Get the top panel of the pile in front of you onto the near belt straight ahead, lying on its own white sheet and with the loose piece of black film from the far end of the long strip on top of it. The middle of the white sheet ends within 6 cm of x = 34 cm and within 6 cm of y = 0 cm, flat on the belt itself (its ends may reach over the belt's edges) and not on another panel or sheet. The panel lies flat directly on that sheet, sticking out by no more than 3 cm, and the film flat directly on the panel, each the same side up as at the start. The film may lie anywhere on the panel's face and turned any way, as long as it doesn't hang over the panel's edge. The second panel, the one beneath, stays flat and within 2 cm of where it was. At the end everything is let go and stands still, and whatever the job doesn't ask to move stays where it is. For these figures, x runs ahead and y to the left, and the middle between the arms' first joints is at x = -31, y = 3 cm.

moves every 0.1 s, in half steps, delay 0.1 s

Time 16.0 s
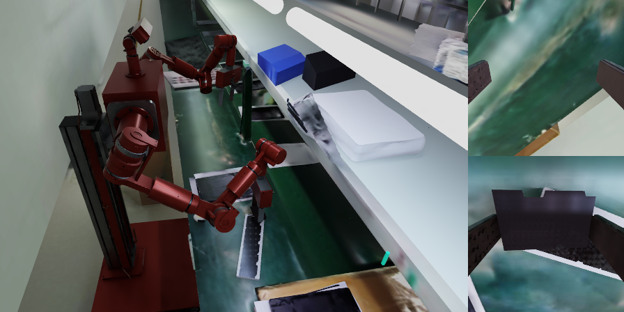C534 R521730486498600501522501402076e487685439 L488687637488599495448490415094e460660664

R404500700e486462635
R412496661498498498500e481462614
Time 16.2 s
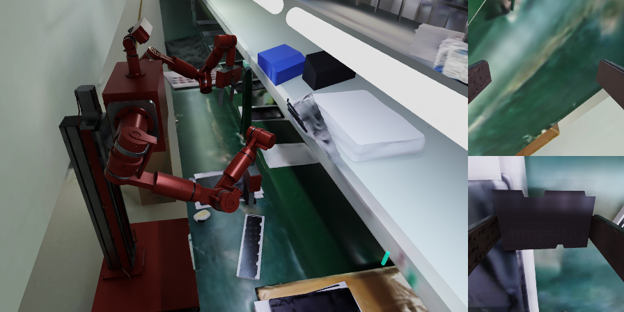C534 R511731508498600501523502403076e486682453 L488687637488599495448490415094e460660664

R441496597497500495500e483472572
R474496537e492490529
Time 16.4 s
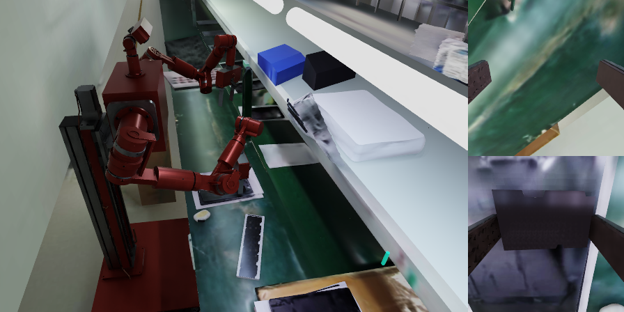C534 R503730523499600501523501403076e484679463 L488687637488599495448490415094e460660664

R495498505
hold
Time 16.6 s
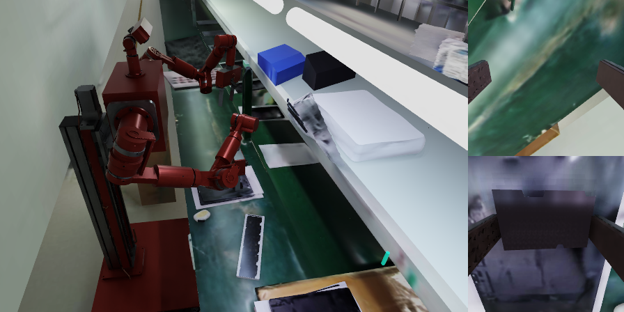C534 R501730526500600500523500403076e483678466 L488687637488599495448490415094e460660664

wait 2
R500510500
R502518500
R502510500
